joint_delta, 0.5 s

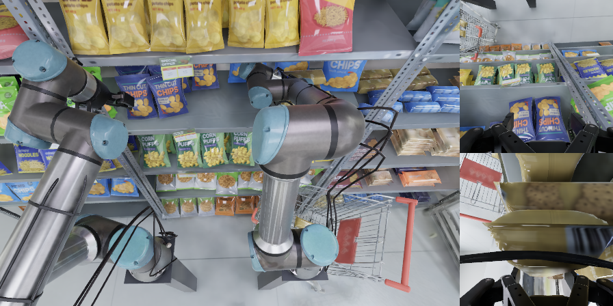R joints 93 -69 100 -120 -151 92, 587 -347 130, 3 -87 -48, 100 4 0, 70. L joints 72 -127 113 -102 -83 -15, 366 331 309, 45 -2 -89, 2 100 -1, 88. Camera -160 -4 877, 53 -1 -85, -2 -100 1

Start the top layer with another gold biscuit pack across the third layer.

R532483516586420590499
